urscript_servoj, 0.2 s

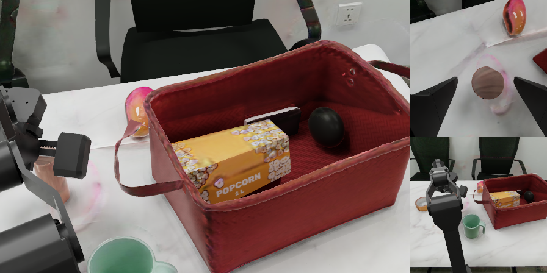R joints -3 121 95 -36 21 32, 506 -93 96, 43 -39 -82, -66 -75 2, 84. Camera -120 -7 720, 61 -37 -71, -52 -85 0
servoj([-0.0605, 2.1033, 1.6561, -0.6219, 0.3736, 0.5519])
rq_move(5)

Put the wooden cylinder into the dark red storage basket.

servoj([-0.0605, 2.1033, 1.6557, -0.6206, 0.3745, 0.5517])
rq_move(66)
